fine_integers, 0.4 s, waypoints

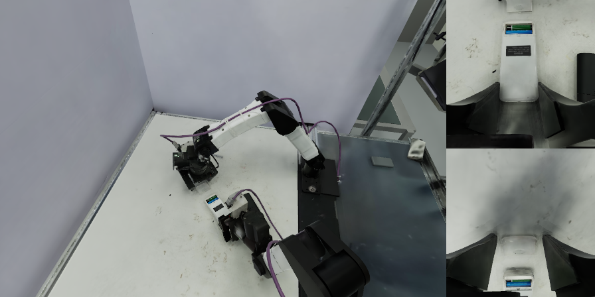R 425 -170 18, 27 -30 -92, -70 -71 3, 65. L 291 -34 19, 65 -66 -38, -71 -71 0, 54. Camera 234 381 826, 12 -67 -73, -98 -19 1
42531,-17024,1811,26928,-10865,5452,6530,29120,-3440,1856,21267,-8773,14274,5380

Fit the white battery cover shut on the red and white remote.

42206,-17035,633,26814,-10783,5176,6568,28066,-2194,-638,22153,-9203,13411,2018
